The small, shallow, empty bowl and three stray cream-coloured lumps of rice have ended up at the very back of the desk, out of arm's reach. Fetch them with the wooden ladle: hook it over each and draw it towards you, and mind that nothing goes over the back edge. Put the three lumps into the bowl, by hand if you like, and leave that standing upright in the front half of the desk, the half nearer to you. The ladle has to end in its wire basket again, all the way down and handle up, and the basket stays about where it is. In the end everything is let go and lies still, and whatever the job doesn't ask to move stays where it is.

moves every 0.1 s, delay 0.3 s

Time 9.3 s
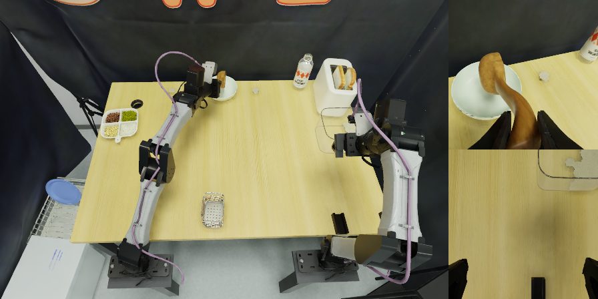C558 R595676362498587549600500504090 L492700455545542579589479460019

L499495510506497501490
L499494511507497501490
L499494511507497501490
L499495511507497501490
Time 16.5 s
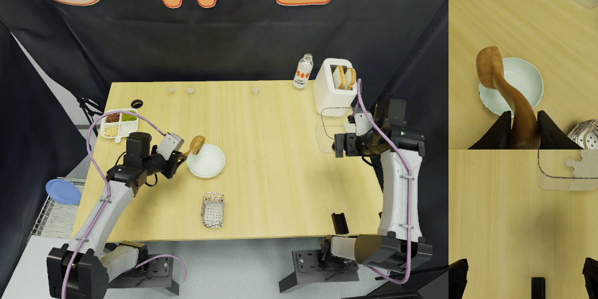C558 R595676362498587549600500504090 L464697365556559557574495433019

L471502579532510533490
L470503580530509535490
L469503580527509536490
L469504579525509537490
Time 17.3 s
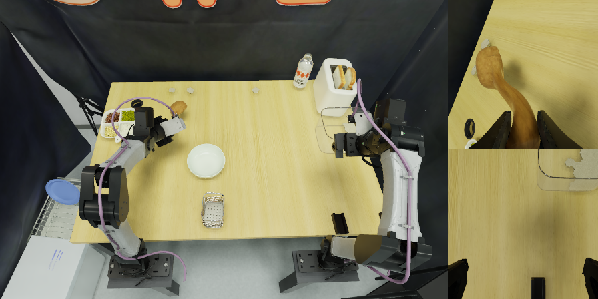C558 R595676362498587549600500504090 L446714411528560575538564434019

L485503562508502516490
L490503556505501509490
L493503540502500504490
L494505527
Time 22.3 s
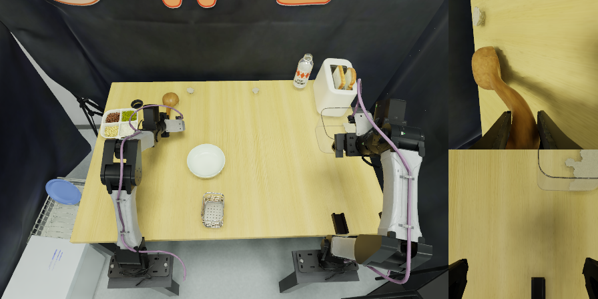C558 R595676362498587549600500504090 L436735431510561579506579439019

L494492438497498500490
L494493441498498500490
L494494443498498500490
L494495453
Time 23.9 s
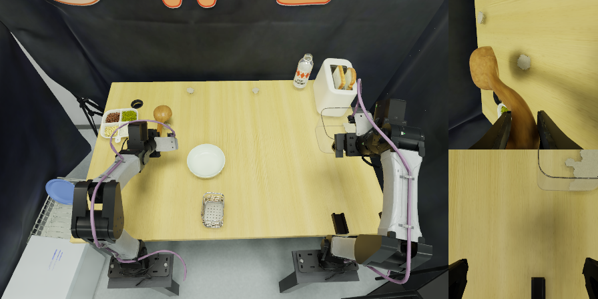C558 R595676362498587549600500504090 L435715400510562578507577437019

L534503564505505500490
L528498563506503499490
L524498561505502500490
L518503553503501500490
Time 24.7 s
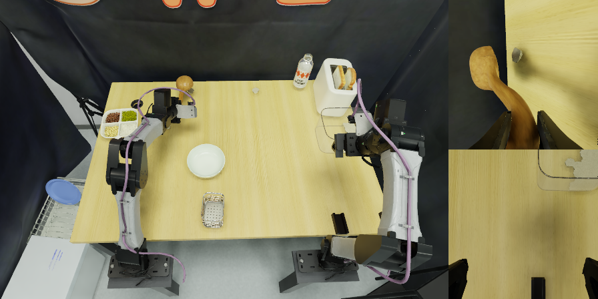C558 R595676362498587549600500504090 L451718442518556581502582443019

L504503502
L504501498
L504501498
L504501498
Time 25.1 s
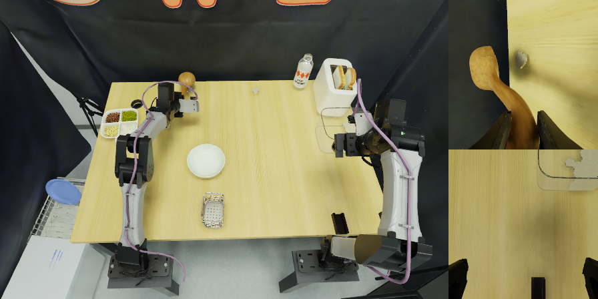C558 R595676362498587549600500504090 L452721450518557581502582442019

L504500498
L504500499
L504500499
L504500499
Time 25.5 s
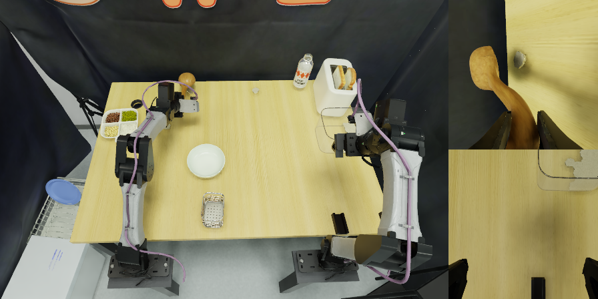C558 R595676362498587549600500504090 L452721450518557580501581442019

L504500499
L504500499
L503499499
L502499499
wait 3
L500503501
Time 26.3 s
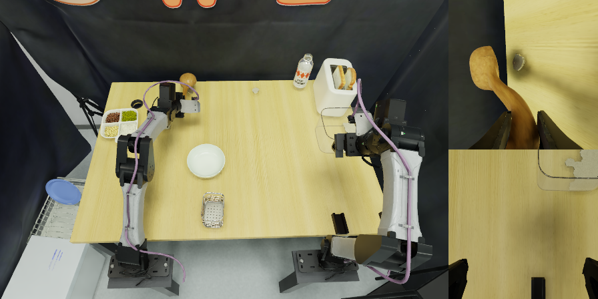C558 R595676362498587549600500504090 L453722450518558580501581441019

L500507501
L501516503499500500490
L502525504498500500490
L502533506497500500490
L503533507498500500490
L503525507499500500490
L503518507
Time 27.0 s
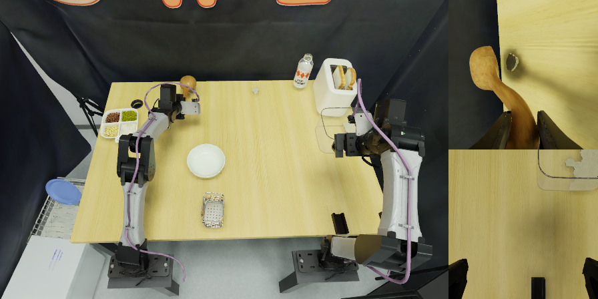C558 R595676362498587549600500504090 L453727450517560578501579439019

L502507501501500499490
L500505492
L498503477499500500490
L497502463497501500490
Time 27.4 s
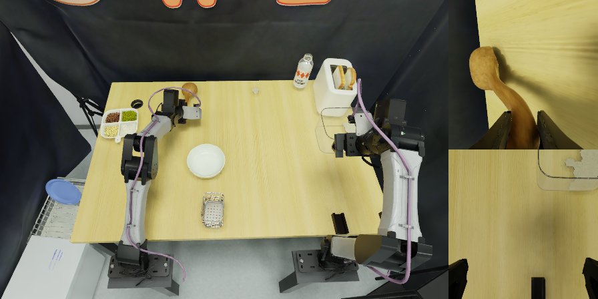C558 R595676362498587549600500504090 L454735451517562577500578437019

L496497448494501500490
L495495441493501500490
L495495437494501500490
L495495436494501500490
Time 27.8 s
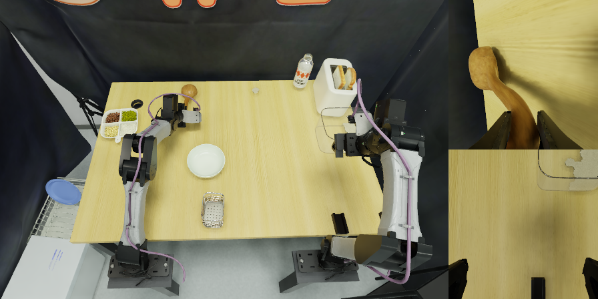C558 R595676362498587549600500504090 L453737446517561577500579438019

L496495436494501500490
L495495436495501499490
L495495435495501499490
L494496435496501499490
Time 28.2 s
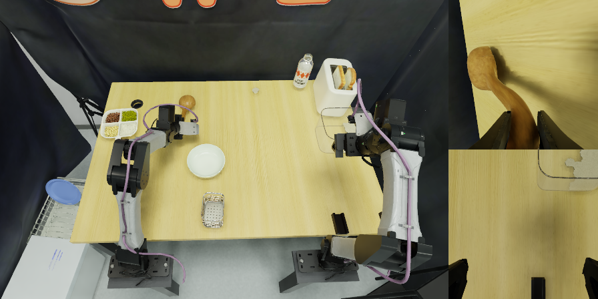C558 R595676362498587549600500504090 L452735427517565574499575434020

L495496438496501499490
L495496441497501499490
L496497449
L496498456
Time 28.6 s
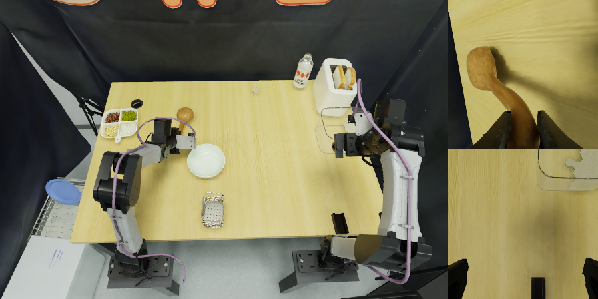C558 R595676362498587549600500504090 L451733408518568571498573431019

L498497470
L499496480
L499484490
L499472494
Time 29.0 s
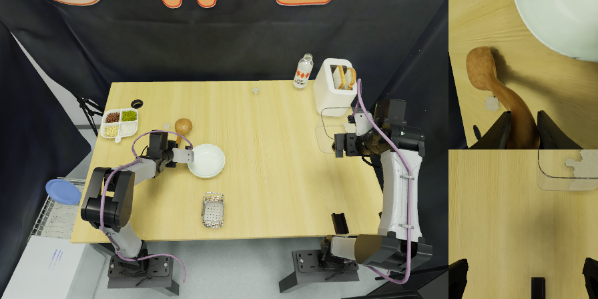C558 R595676362498587549600500504090 L450732394518569570497571430019

L501454498
L503439504
L510435505501499497490
L515440500499498496490
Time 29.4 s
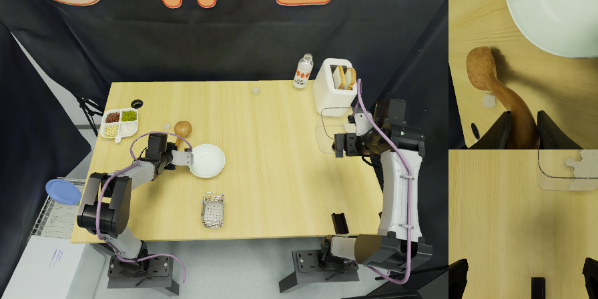C558 R595676362498587549600500504090 L450730391518570569497570429019

L519459494497490490490
L520473491496483483490
L518485491496474475490
L516486496499467469490
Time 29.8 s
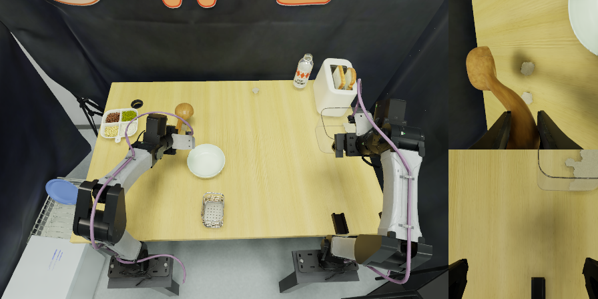C558 R595676362498587549600500504090 L455709397520566572500574433019

L515483500501464464490
L515482503504462460490
L514483504505463457490
L514483504506463455490
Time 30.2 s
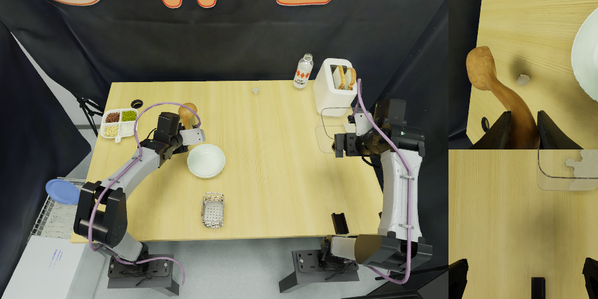C558 R595676362498587549600500504090 L463706395519565573528568432019

R495501503501502502500 L514482505506464452490
R490502506502503504500 L515483506506465451490
R475505513504507510494 L515485507506466449490
R465507519506511516494 L515488507506468448490
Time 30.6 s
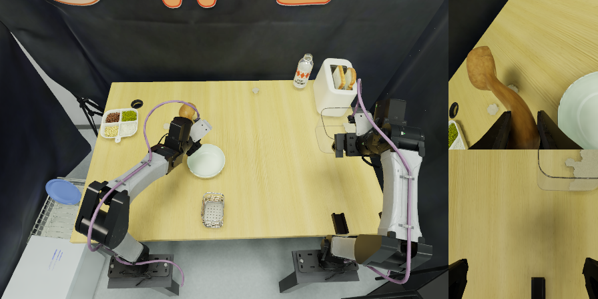C558 R595676362498587549600500504090 L471704395516557581571550451019

R449508528508517524490 L514492506505470447490
R440505535510522530493 L513492506505471446490
R432504541510525536490 L513489506505473444490
R431503545510527540493 L514488505506474443490
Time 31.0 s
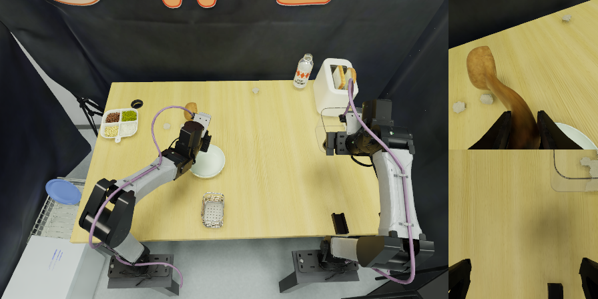C558 R587679365492587550600509500083 L479700397514545588597512478019

R430502548507526543489 L514489504506476442490
R428503551504525545492 L514489504506477441490
R426504552500522547489 L513489504505479440490
R425504551497520549493 L513487504506480439490
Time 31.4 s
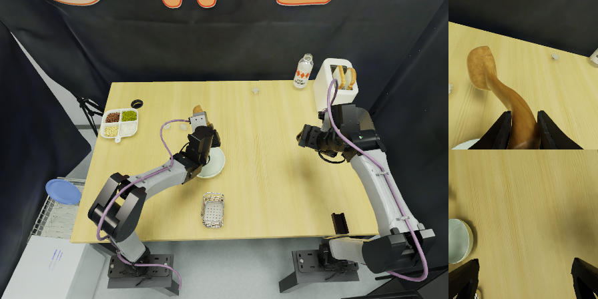C558 R565684373477579556591538484070 L486699398512533593593463501019

R426501549494517549490 L514483505506481437490
R425500547492515549493 L515479505507483436490
R433497541491511544492 L515477505508485436490
R440493536492509540495 L514479505508486437490
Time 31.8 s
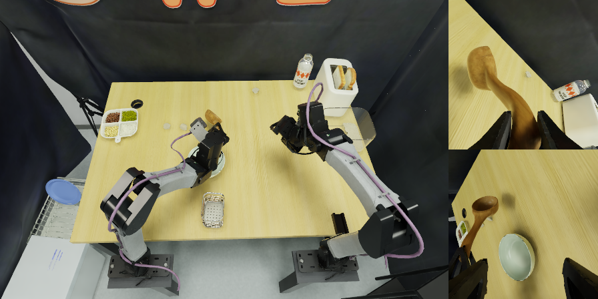C558 R542690386458569559563569464057 L493700399509524597559420514019

R456486528495506531500 L510483504506488447490
R466480522498505525500 L506486503505491458490
R479478515501503517500 L499487501504493473490
R486481510503501511500 L496490501503495483490
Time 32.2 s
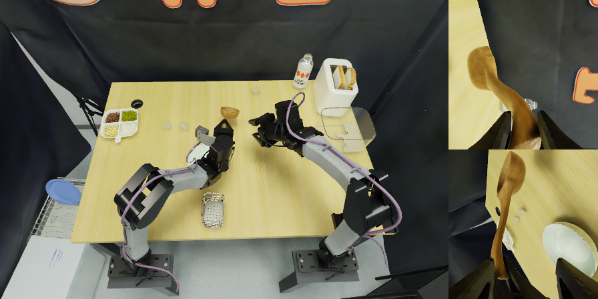C558 R523696396441559556529580447048 L501697401506512599504401512019

R491486507503500506500 L495493501503497491490
R493490506503500504500 L496495501502498495490
R494492505502499503500 L497496500502498497490
R494493505502499502500 L497497500
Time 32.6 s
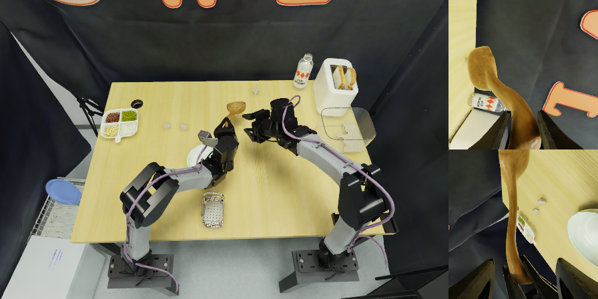C558 R517693399436551557515581444047 L502694401503508600477403508019

R494493504502499502500 L497497500
R495494505502499502500 L498498500
R495495504 L498498500
R495495504 L498498500
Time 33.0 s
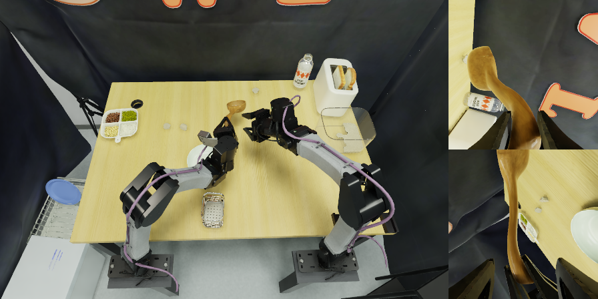C558 R517693399435550557513582444047 L502694401503507600475404507019

R495495504 L498497500
R495495504 L498497500
R495495504 L498498500
R496495504 L499499500
R497495503
R498496502
R498498501
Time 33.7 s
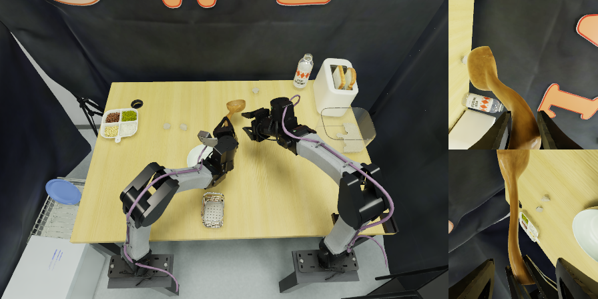C558 R516692400434549557513582444047 L502693401502506600474404507019

L499498500
hold
hold
hold
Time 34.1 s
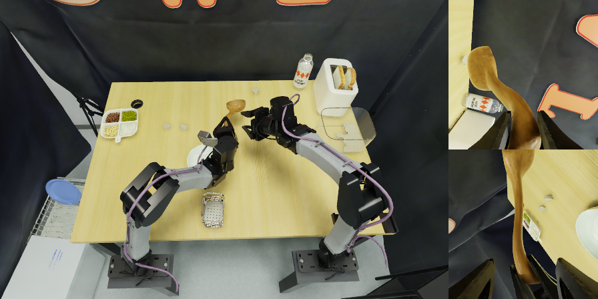C558 R516691400434548557512583445047 L501693401502506600474404506019

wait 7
R496502504
R491504509500499499500
R482508518499499498500
R477512524498498498500
R478515524497499497500
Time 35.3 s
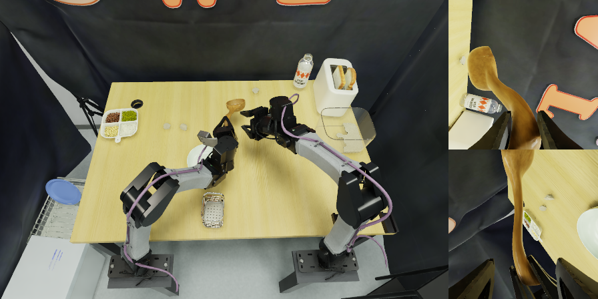C558 R515691401433548557512583445047 L501693401501506600473404506019

R482518520496500497500
R488517513497501497500
R492515510497501497500
R497512505497501497500
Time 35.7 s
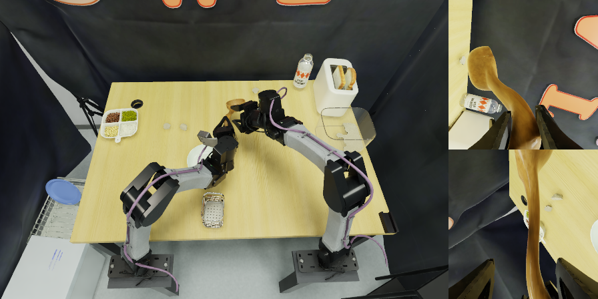C558 R506693409432547555514583446047 L501693401501506600473404506019

R501508504498502498500
R503507501498502498460
R504507500498502498460
R504506501499502498474
